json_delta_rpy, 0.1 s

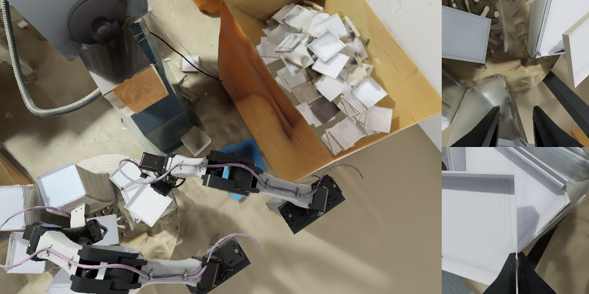R 308 226 148, -18 50 -85, 37 -77 -53, 1. L 286 453 251, -10 -23 -97, -12 -96 24, 30. Camera 146 71 1319, 16 -10 -98, -54 -84 0

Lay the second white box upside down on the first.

{"right": {"position": {"x": -2.2, "y": -0.6, "z": -0.5}, "rotation": {"roll": 1.9, "pitch": 1.1, "yaw": -0.4}, "grip": 0.00}, "left": {"position": {"x": -1.9, "y": -10.0, "z": 5.7}, "rotation": {"roll": -1.7, "pitch": -0.2, "yaw": 1.6}, "grip": 0.33}}
